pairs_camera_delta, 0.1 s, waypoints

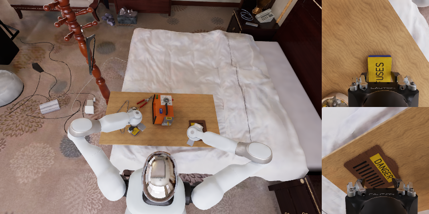R 279 192 1313, 24 10 97, -86 -44 26, 69. L -227 188 1379, -19 41 89, -62 65 -43, 58. Camera 1411, 2 -54 -84

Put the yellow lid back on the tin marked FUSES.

R: position x=+0 y=+0 z=+0 rotation rx=-0.2 ry=+0.1 rz=-0.5 grip=+1 | L: position x=+0 y=+5 z=+3 rotation rx=+1.7 ry=-1.6 rz=+1.6 grip=-35
